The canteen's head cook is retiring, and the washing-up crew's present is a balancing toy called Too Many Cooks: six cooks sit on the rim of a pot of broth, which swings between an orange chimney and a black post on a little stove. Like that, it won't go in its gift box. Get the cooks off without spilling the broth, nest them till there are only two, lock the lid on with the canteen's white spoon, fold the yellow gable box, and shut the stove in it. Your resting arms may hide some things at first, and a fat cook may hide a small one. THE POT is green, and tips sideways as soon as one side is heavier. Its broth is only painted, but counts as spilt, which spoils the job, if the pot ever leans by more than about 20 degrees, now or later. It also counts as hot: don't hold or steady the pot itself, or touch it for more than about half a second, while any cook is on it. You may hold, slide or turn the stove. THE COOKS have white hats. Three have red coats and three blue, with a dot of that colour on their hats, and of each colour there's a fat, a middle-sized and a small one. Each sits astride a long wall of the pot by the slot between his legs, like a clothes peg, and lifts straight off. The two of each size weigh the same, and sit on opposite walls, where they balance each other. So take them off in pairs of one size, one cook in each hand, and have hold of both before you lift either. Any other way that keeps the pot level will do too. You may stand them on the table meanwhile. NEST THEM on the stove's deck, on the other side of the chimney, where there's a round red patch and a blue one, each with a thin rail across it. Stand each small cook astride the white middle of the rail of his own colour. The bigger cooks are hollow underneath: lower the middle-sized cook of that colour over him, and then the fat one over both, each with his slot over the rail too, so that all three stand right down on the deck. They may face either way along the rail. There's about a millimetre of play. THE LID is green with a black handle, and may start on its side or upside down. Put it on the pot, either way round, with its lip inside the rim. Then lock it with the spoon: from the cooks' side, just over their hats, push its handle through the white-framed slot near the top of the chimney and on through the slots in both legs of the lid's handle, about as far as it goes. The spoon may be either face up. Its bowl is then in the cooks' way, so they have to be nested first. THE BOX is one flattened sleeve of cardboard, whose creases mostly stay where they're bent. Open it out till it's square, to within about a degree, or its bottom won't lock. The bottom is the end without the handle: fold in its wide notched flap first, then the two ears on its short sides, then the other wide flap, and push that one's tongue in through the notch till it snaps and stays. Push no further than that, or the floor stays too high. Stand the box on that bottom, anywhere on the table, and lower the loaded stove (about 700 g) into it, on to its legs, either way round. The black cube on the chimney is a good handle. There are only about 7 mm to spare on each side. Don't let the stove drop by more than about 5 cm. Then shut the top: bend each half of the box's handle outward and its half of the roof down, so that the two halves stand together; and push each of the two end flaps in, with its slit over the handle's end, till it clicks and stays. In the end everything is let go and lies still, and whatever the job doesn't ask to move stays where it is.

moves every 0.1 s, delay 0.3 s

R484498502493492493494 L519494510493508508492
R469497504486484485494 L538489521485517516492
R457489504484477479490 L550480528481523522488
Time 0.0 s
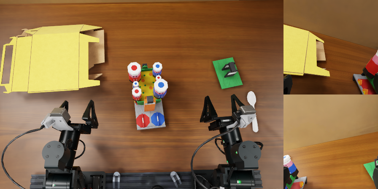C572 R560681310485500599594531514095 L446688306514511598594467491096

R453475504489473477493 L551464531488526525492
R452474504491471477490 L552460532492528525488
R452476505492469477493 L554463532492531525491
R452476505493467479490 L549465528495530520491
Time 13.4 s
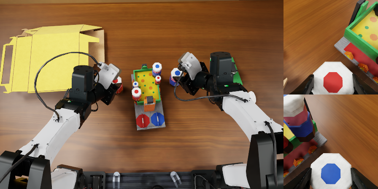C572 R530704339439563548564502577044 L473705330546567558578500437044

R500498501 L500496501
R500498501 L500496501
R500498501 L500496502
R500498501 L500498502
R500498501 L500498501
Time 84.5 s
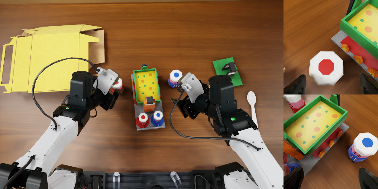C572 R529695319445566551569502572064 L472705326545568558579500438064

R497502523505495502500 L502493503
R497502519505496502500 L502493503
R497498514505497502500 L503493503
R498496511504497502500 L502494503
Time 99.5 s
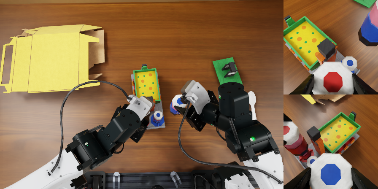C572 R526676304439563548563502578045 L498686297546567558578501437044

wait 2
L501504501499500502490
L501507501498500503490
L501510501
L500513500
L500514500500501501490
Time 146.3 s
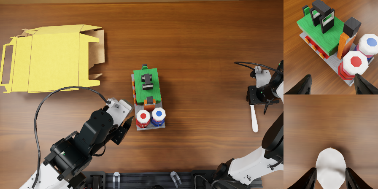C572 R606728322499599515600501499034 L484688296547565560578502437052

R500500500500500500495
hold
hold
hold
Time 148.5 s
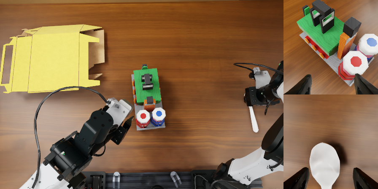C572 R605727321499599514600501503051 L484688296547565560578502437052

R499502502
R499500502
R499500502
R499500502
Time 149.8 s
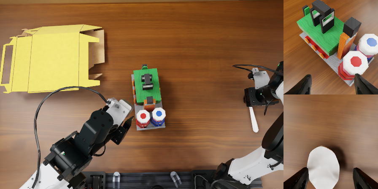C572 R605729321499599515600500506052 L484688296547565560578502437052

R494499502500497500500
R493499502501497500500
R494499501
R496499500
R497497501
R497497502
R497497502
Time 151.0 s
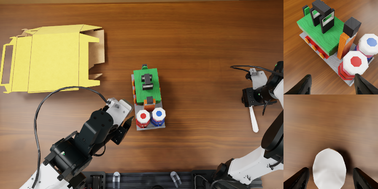C572 R604729321498599515600501508052 L484688296547565560578502437052

R501497501
R501498501
hold
hold
hold
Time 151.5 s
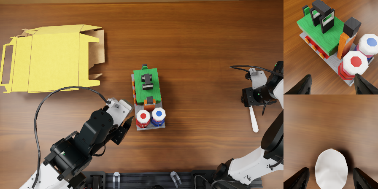C572 R603729321498599515600501509052 L484688296547565560578502437052

R501499500500500500495
R501499500500500500495
R501499500500500500495
R501499500500500500495
R501499500500500500495
R501499500500500500495
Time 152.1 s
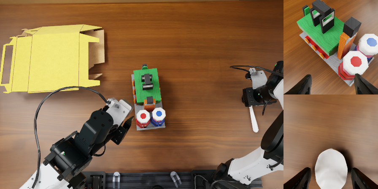C572 R603729321498599515600501509047 L484688296547565560578502437052

R501499500500500500495
R501499500500500500495
R501499501500500500495
R501499501500500500495
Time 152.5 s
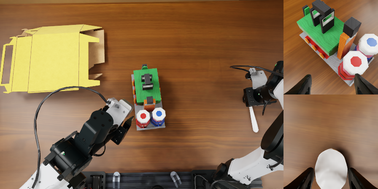C572 R603729321498599515600501509039 L484688296547565560578502437052

R501499501500500500495
R501499502500500499495
R501499502500500499495
R501499502500500500495
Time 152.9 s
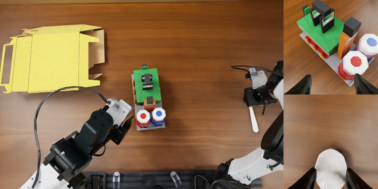C572 R603729321498599515600500509034 L484688296547565560578502437052

R502499502500500499509
R502500502
hold
hold
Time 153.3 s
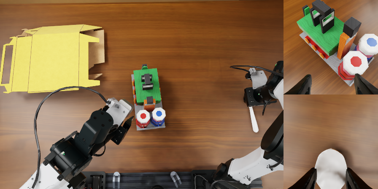C572 R604729321498599515600501509034 L484688296547565560578502437052

R502482504502499499500
R504463508504499497500
R493466502504488497500
R480478493502478497500
R467494484498466498500
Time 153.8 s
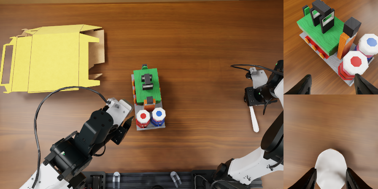C572 R603725321497599514600501509034 L484688296547565560578502437052

R459503479496460499500
R457506476496456499500
R456505476497454499500
R456505476498453499500
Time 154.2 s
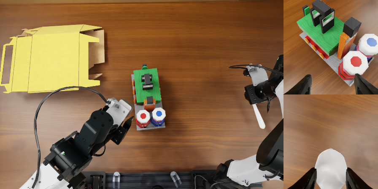C572 R597717321498599516594496535034 L484688296547565560578502437052

R456505476497453500500
R457505475497454500500
R457505475497454501500
R458505475498454501500
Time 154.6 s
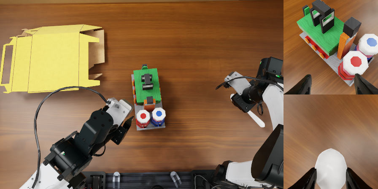C572 R583717315494599512567495574034 L484688296547565560578502437052

R458506475498454501500
R458506474497454502500
R458506473497454502500
R459506473497455502500
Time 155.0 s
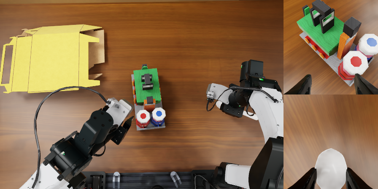C572 R570716311490599507526495596034 L484688296547565560578502437052

R459505473497455502500
R466512474496461502500
R472518475495466502500
R484527479495478502500
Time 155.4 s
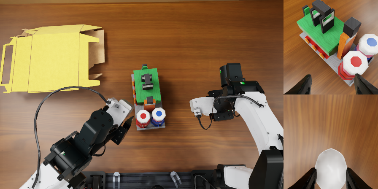C572 R555715305488599501478496598034 L484688296547565560578502437052

R491532484495487501500
R497532486494494501500
R498528485493497500500
R499525486494498501500
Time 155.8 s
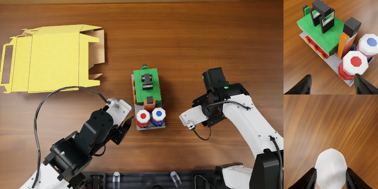C572 R549719302487599498453496588034 L484688296547565560578502437052

R499524486494499501500
R499519486494499500500
R500515486494499500500
R499512487495499501500
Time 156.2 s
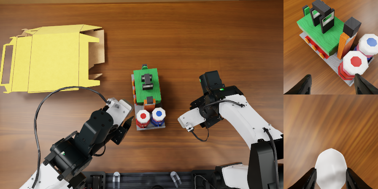C572 R548724302488599497451497587034 L484688296547565560578502437052

R499511487495499501500
R500511486495500500500
R500511486495500500500
R499509489496500500500
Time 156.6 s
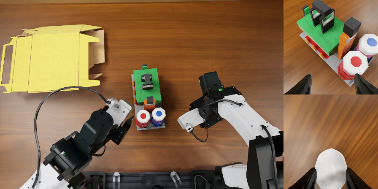C572 R548726301488599496450497587034 L484688296547565560578502437052

R499505495
R499502498
hold
hold
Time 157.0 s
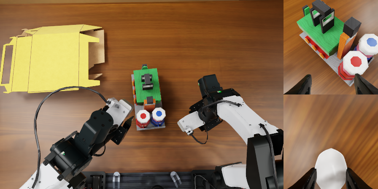C572 R548728298488599492450501587034 L484688296547565560578502437052

hold
R500500500500500500519
R500500500500500500519
R500500500500500500509
hold
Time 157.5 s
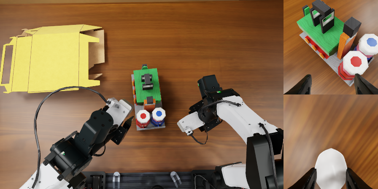C572 R548728298487599492450501587038 L484688296547565560578502437052

R499487505502500501500
R498473511505500501500
R497468513506508500500
R496466518508517499500
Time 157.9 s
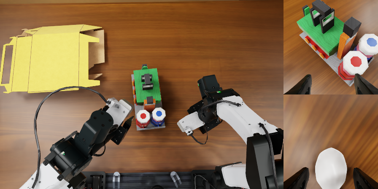C572 R548728298487599492450501587052 L484688296547565560578502437052

R507473514505530496500
R518478512503541494500
R524480512503549492500
R526480513504555491500
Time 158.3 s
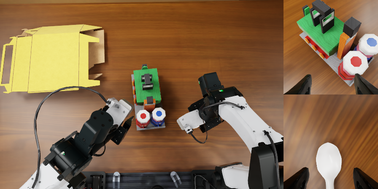C572 R547722298487599494457500590052 L484688296547565560578502437052

R518485508503557490500
R510490503503557489500
R507491504504559490500
R506491504506560490500
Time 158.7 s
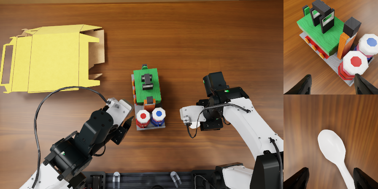C572 R552719298492600496499504600052 L484688296547565560578502437052

R504491505508562491500
R502492504509562492500
R501493504511562493500
R500494504512563494500
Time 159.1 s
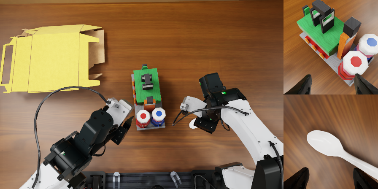C572 R553718298500600500557500582052 L484688296547565560578502437052

R501494503513563494500
R501495504514563495500
R501495504516563496500
R501495505518563497500
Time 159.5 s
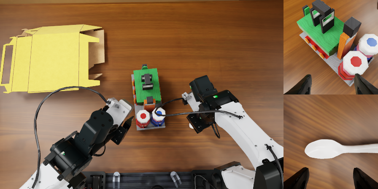C572 R551718297508600504592491538052 L484688296547565560578502437052

R501495506519562498500
R501494506521562499500
R503494506521560500500
R506493507521558500500
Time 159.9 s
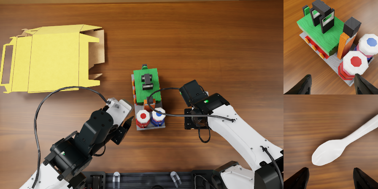C572 R549718296515598509597487481052 L484688296547565560578502437052

R508497507520552499500
R509502506518546498500
R510507505513533497500
R510510505509521496500
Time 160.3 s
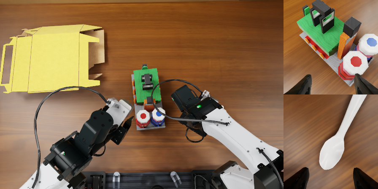C572 R547718295522597515574494432052 L484688296547565560578502437052

R509507506507512496500
R508503505505507496500
R508500505505504496500
R507498506504503496500
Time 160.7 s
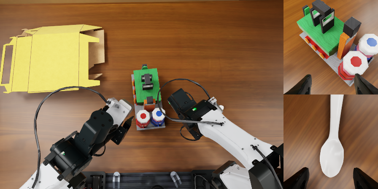C572 R548722295526595516554500416052 L484688296547565560578502437052

R507497505504502496500
R507496506504501496500
R507496506504501496500
R506496505503501496500
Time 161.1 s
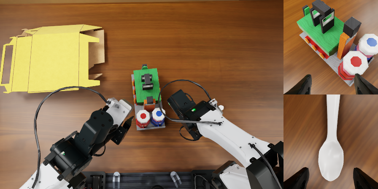C572 R548723295526595516552500414052 L484688296547565560578502437052

R504497504503501498500
R502498503
R501498502
R500499501
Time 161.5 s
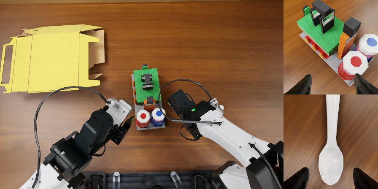C572 R549722296529594518551501414052 L484688296547565560578502437052

hold
hold
R499503500
R500507500
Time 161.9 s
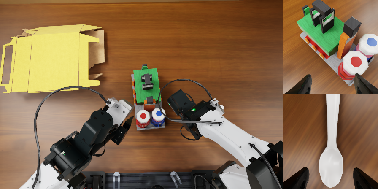C572 R550722296530594519551501414052 L484688296547565560578502437052

R501511498
R502512497
R502511497
R502512496497500498500
R502512496497500499500
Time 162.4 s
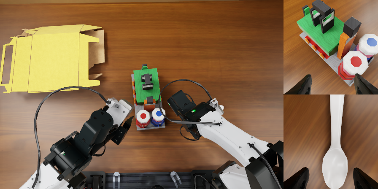C572 R549724297528594521551504414052 L484688296547565560578502437052

R503512496497500499500
R502509496
R502507496497500499500
R502506496
